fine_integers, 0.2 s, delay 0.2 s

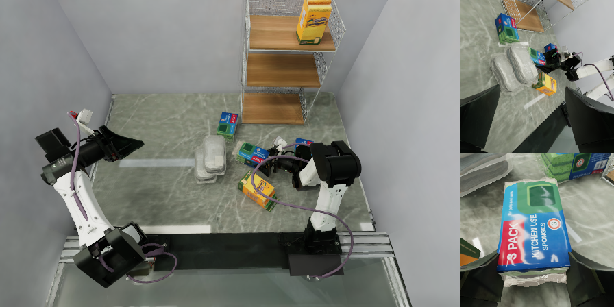R 344 -145 34, 51 84 -19, 86 -52 -2, 66. L 246 283 310, 71 -68 -17, -39 -59 71, 84. Camera -173 4 951, 51 -2 -86, -2 -100 1
34355,-14491,3428,-17740,-9857,-14502,6570,24642,28303,30992,18906,407,11262,8364

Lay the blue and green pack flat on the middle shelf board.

33648,-14569,3633,-17668,-9946,-14456,4950,24638,28316,31011,18892,414,11254,8460
